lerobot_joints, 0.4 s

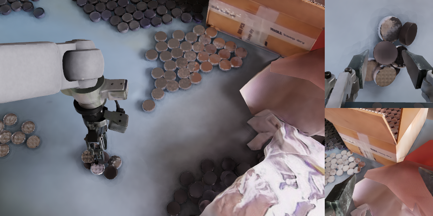R joints -39 -7 1 119 100 -23 12, 541 -321 294, 78 25 -57, 28 -96 -3, 88. L joints 141 53 -75 -91 -52 33 56, 354 201 30, -37 -10 -92, -92 -8 37, 47. Camera 102 13 977, 39 5 -92, 13 -99 0
{"right_j1.pos": -39.4, "right_j2.pos": -6.6, "right_j3.pos": 1.4, "right_j4.pos": 119.0, "right_j5.pos": 100.2, "right_j6.pos": -23.2, "right_j7.pos": 12.0, "right_grip.pos": 100, "left_j1.pos": 140.8, "left_j2.pos": 52.9, "left_j3.pos": -75.2, "left_j4.pos": -90.9, "left_j5.pos": -51.7, "left_j6.pos": 33.2, "left_j7.pos": 55.9, "left_grip.pos": 53}

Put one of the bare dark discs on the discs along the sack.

{"right_j1.pos": -39.4, "right_j2.pos": -6.6, "right_j3.pos": 1.4, "right_j4.pos": 119.0, "right_j5.pos": 100.2, "right_j6.pos": -23.2, "right_j7.pos": 12.0, "right_grip.pos": 100, "left_j1.pos": 140.6, "left_j2.pos": 53.6, "left_j3.pos": -74.4, "left_j4.pos": -90.9, "left_j5.pos": -52.0, "left_j6.pos": 33.4, "left_j7.pos": 55.6, "left_grip.pos": 30}
